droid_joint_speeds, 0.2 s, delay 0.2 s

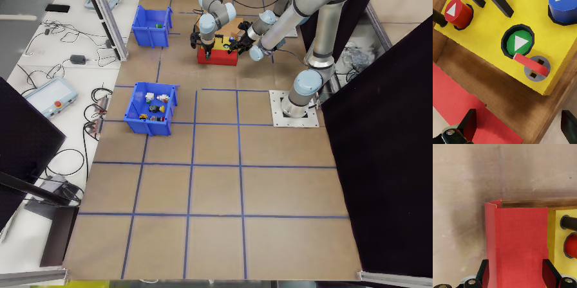R joints 125 -55 83 -103 -109 41, 487 24 76, -2 -40 -92, -4 -92 40, 59. L joints -133 -108 -137 3 107 26, 332 -16 49, 53 -10 -84, -78 -44 -43, 88. Camera 465 1133 1020, -3 -46 -89, -100 -1 3

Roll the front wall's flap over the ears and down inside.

[-0.08, -0.09, 0.19, -0.22, 0.10, -0.11, 0.32, 0.00, 0.00, 0.00, 0.00, 0.00, 0.00, 0.00]
